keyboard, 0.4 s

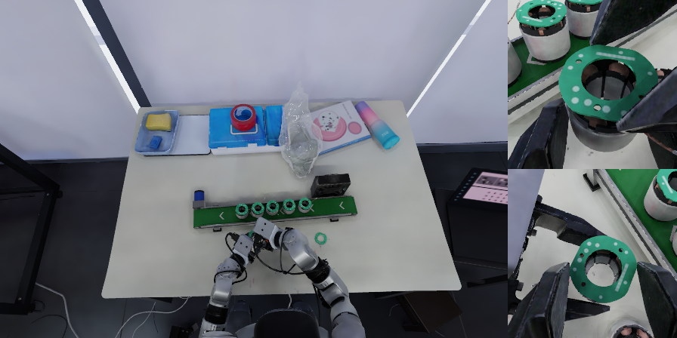R -6 971 259, -66 70 28, 41 1 91, 43. L -12 1010 261, 52 43 74, 82 -2 -57, 44. Camera 1084, -1 89 46, 100 2 0

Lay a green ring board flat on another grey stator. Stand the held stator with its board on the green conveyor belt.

R> x11 L> x11
